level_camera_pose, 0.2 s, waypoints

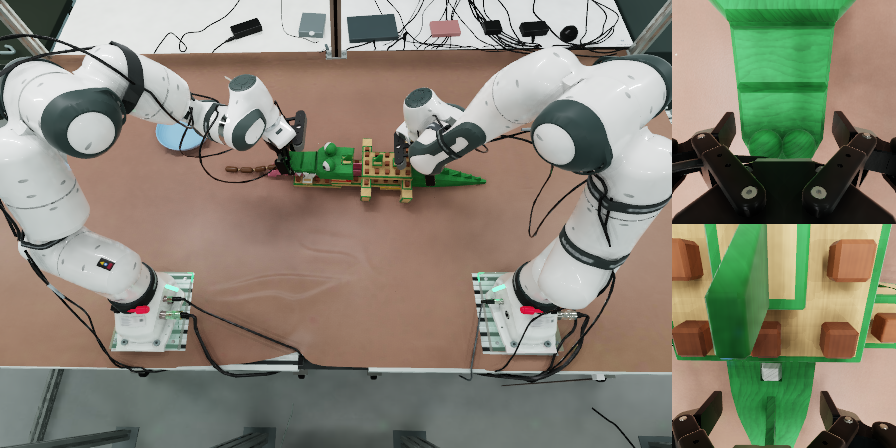R 287 1048 662, 27 96 -3, 6 1 100, 89. L -159 1016 689, 24 97 -1, -6 0 -100, 88. Camera 1087, -2 91 42, 100 2 0
R572762415527596497506501600089 L460754422524597499494500400088

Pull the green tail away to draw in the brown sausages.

R572764416526597498506500600089 L462754422524597498494500400089
